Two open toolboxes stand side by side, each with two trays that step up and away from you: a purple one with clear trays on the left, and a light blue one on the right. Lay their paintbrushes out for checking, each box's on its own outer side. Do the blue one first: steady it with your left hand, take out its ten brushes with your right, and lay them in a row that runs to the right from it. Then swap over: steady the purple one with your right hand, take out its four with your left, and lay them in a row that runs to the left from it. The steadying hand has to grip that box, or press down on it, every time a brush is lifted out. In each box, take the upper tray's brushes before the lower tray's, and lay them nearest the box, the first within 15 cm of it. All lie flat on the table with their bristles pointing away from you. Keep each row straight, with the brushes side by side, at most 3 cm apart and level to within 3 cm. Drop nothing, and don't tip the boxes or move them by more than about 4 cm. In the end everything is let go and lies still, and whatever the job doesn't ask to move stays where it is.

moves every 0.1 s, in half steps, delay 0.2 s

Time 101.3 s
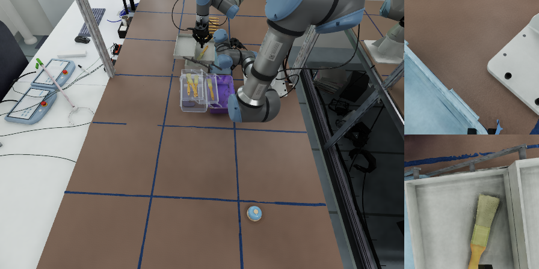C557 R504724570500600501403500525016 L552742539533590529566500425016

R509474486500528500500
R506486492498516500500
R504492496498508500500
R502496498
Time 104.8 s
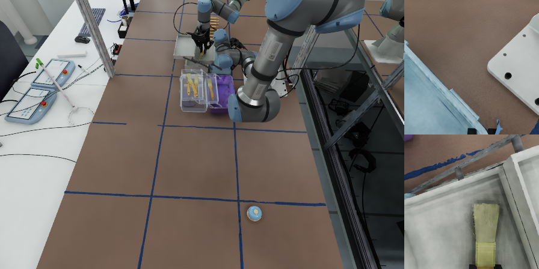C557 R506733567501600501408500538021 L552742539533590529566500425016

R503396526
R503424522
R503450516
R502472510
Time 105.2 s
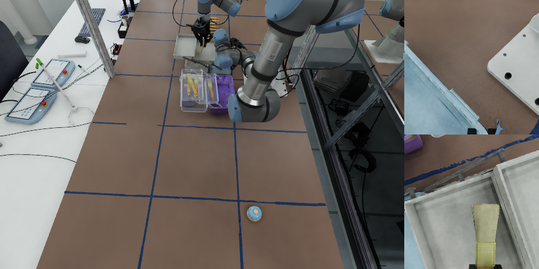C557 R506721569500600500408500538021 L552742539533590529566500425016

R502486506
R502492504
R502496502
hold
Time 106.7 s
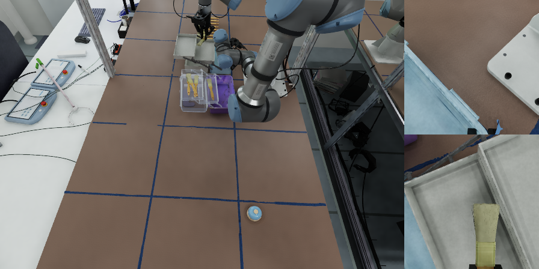C557 R507716583500600500412500547021 L552742539533590529566500425016

R519486725500552500490
R519494727500552500490
R519502729500552500490
R519516727500552500490
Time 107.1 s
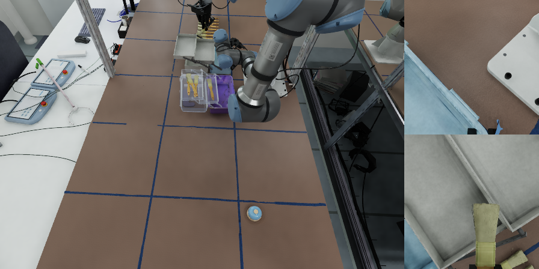C557 R509714609500600500423500564021 L552742539533590529566500425016

R519528727500552500490
R521540725500554500490
R521552727500554500490
R521560727500554500490
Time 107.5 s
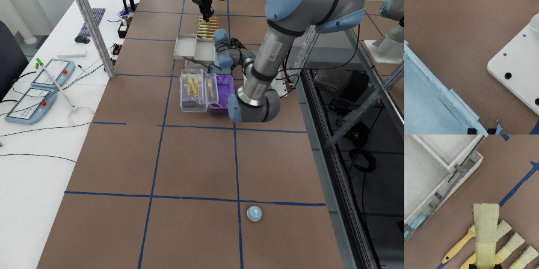C557 R510716633500600500437500577021 L552742539533590529566500425016

R521564727500554500490
R521566727500552500490
R521566725500552500490
R521568725500552500490
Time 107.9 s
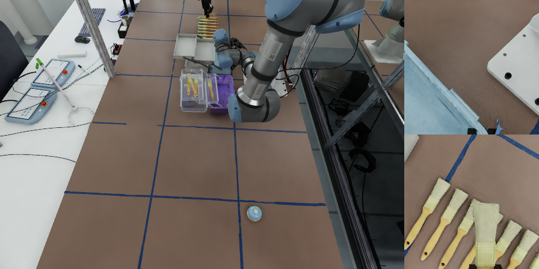C557 R513722660500600500456500590021 L552742539533590529566500425016

R521568725500554500490
R521568725500554500490
R521568725500554500490
R520572707500548500490
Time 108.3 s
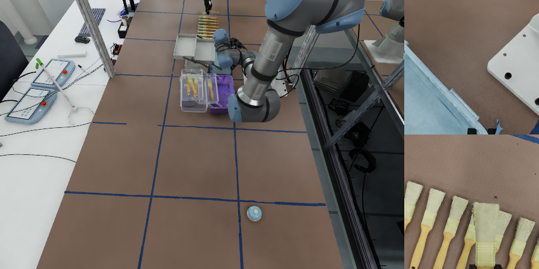C557 R515730687500600500476500597021 L552742539533590529566500425016

R520578689500544500490
R516588639500532500490
R510598596500522500490
R506584556500514500490
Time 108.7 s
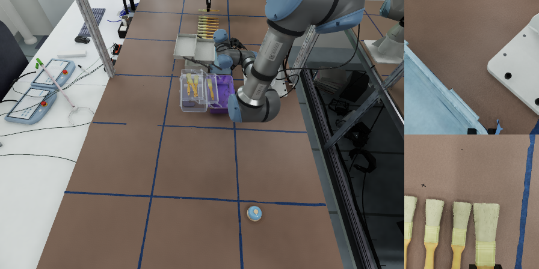C557 R517740715500600500498500600021 L552742539533590529566500425016

R503568530500508500490
R501546516
R500528508
R500518504500500500514
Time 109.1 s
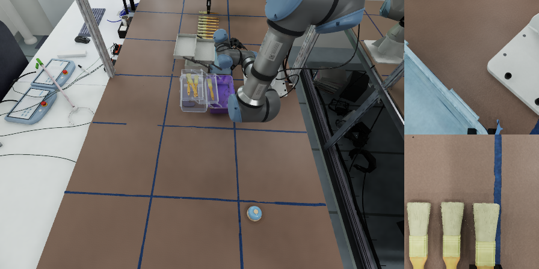C557 R518750722500600500504500600021 L552742539533590529566500425016

R500510502500500500510
R500506500500500500510
R498504500500500500510
R498502500500500500505
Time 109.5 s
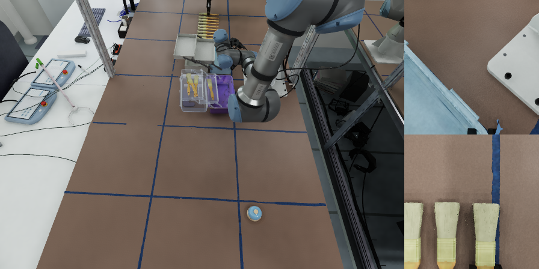C557 R518752722500600500504500600023 L552742539533590529566500425016

hold
hold
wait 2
R500480500 L500500500500500500514
R500460500 L500500500500500500512
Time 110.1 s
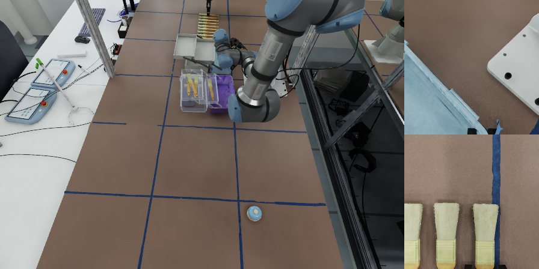C557 R518752722500600500504500600031 L552742539533590529566500425016

R499424478500492498500 L492482494500500500512
R500396458498484498500 L486464489500500500512
R498392408496466496509 L469416473500500500511
R498396364492450494509 L452374460
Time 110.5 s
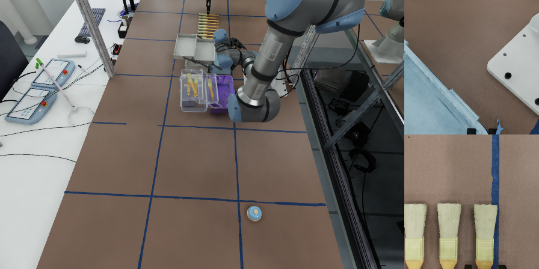C557 R517746721500600500503500600031 L552742539533590529567500425029

R497406328490438492509 L440350440494488498500
R496414302488428492509 L429338425488476496500
R495418290488424492500 L430366413478454495500
R495420280486420493500 L432396405468436493500
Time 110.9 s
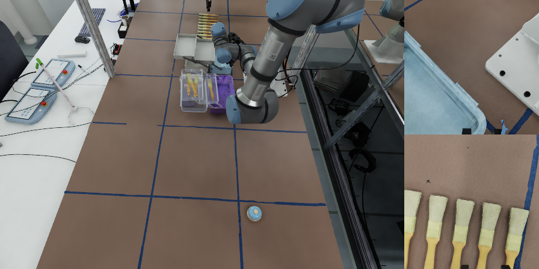C557 R517736707502600498485503599039 L547729535533590529568499426028

R495420278486420493500 L436428399462418492500
R495422276484418495500 L440452396458408492500
R495422276482418495500 L442466396458400492500
R495422276482418497500 L442474396458396494500
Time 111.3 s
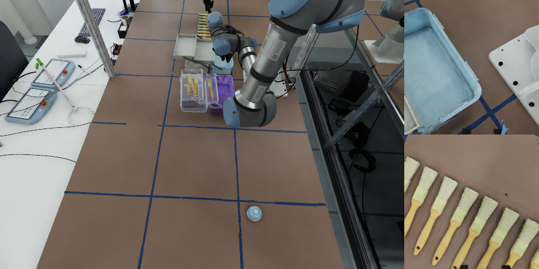C557 R516725678508599493451510587040 L538715522528593525585488449028

R499424276480418497500 L442478396460394496500
R501426274480420497500 L442478394462392498500
R507434274478420499500 L444480394464390499500
R513440271478420499500 L444480394466390501500
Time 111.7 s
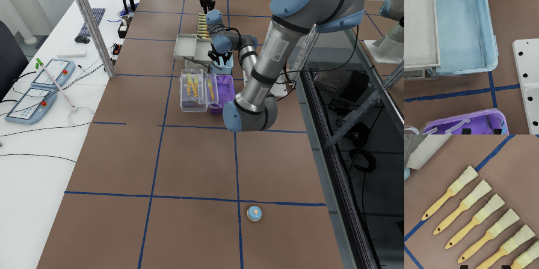C557 R515717655512599490428516567040 L532713511522596519597480487028

R521450269476418501500 L444480396468388503500
R529458269476418501500 L444480396468388505500
R537468268474418501500 L444480396470388507500
R543476268474420503500 L444480396472388509500
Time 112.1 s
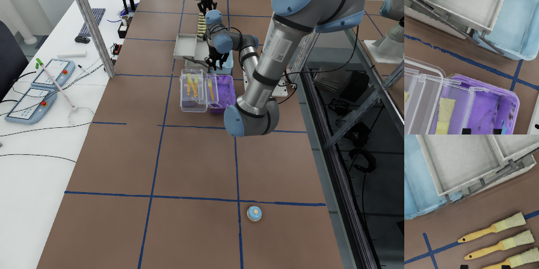C557 R516710624517597485408521534040 L524710497513598512590483540028

R547482270472420503500 L444480396476390511500
R551486270472422505500 L444480398479390513500
R551490270470422505500 L452482414485408513500
R553492272470424505500 L461486430488424510500
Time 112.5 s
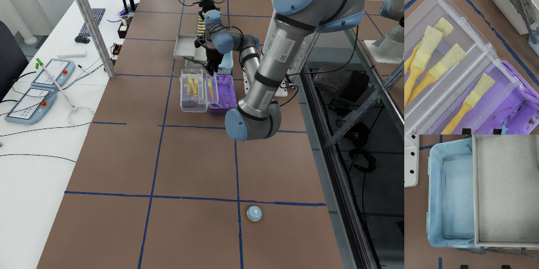C557 R520707596522596481402522499040 L517708485506600505562493578028

R553492270470424507500 L474490453492450508500
R553492270468424507500 L485492473496470504500
R553494270468424509500 L491494486498484502500
R553498272468424509500 L496496494498492502500
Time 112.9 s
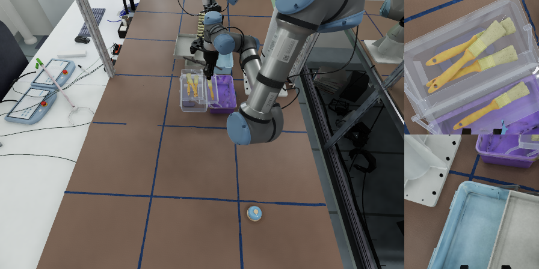C557 R526706568526594476408517465040 L513707477501600501537499593028

R559524279468430509500 L498498496
R563548287470436509500 L498498498
R571588317476450507500
R574622343482464507500
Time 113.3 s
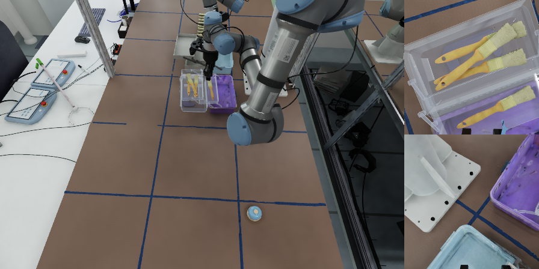C557 R532707544530592473420509440040 L513707476500600500534500594028

R565622385488476504500
R555614420494486502500
R538580452496492500500
R523552473
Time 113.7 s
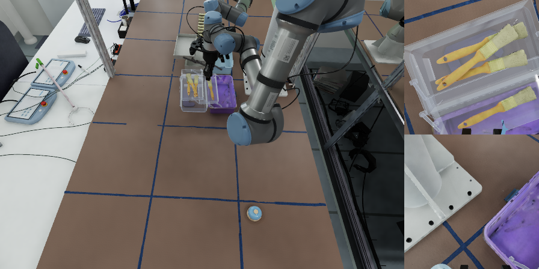C557 R541721523532590471432501427040 L513706476500600500533500594028

R513528485
R506514494
R504506498
hold
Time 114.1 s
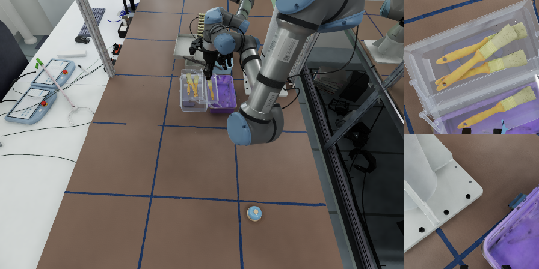C557 R543727520533590471433500425040 L513706476500600500533500594028

hold
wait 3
R506514494 L496502502500504500510
R511528486 L492502504500508500510
R519548477 L480508509500520500510
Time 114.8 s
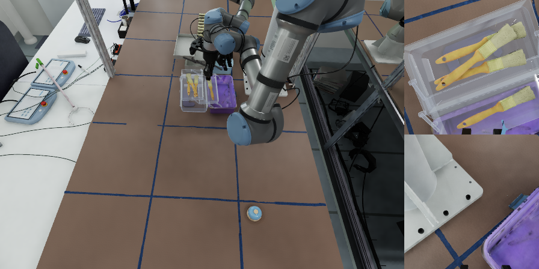C557 R544727520533590471434500425040 L513706476500600500534500594028

R525564471 L469510515500530500510
R527568469 L453514520500544500500
R527570471 L441518526500556500500
R523558477 L433520531500564500500
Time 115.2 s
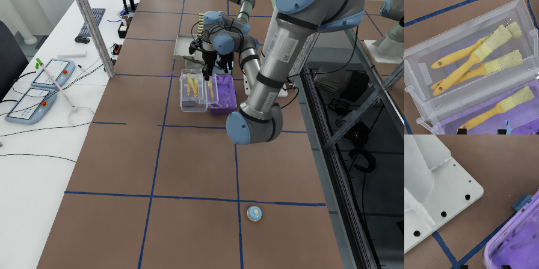C557 R546732518533590471434500425040 L511707477500600500540500591039

R517544481 L427522533500568500500
R512530488 L425522533500570500500
R508520490 L423522535500572500500
R504512494 L423522535500572500500
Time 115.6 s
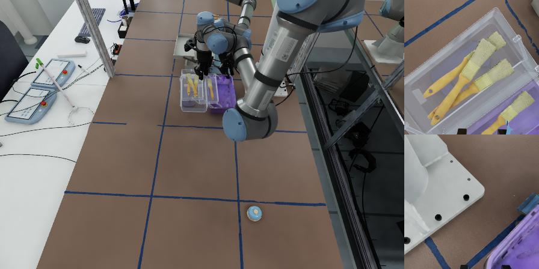C557 R549740515533590471434500425040 L503710481500600500565500576039

R502506494 L423522535500574500500
R502502496500500502461 L429520531500568500500
R500502496500500502461 L435518529500562500500
R500500498500500502461 L449514522500548500500
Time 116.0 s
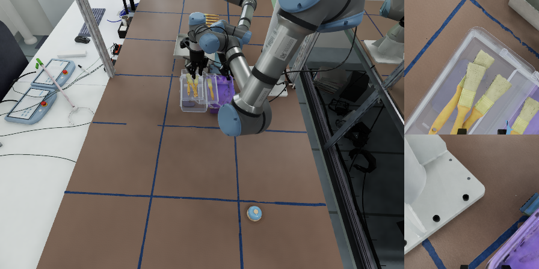C557 R549742514533590471434500425040 L494713486501600500585500553039

L459510518500536500500
R500498498500500500476 L472506511500524502500
R500498500500500500478 L482504505500514502500
R500498500500500500478 L488500502500508502500
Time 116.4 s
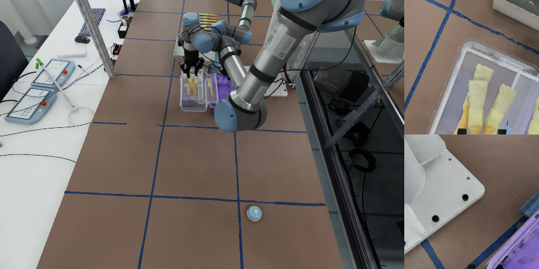C557 R549742514532590471434500425023 L489715489501600500594499535039

R500498500500500500478 L492500500
L494498498
L494498498
L496498498
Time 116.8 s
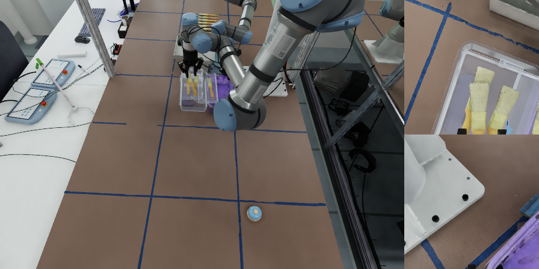C557 R549742514532590471434500425023 L488715489500600500595500532039

L496498498
hold
hold
hold
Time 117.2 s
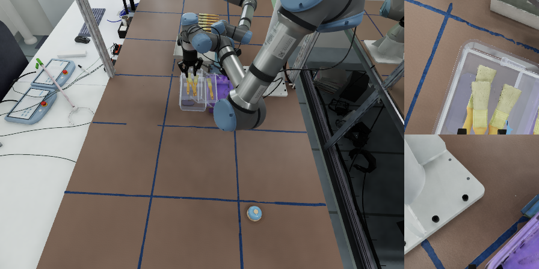C557 R549742514532590471434500425022 L487715489500600500595500532039

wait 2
L498518508
L497534514500504498500
L497554514
L499568514
L500562510
L502552506
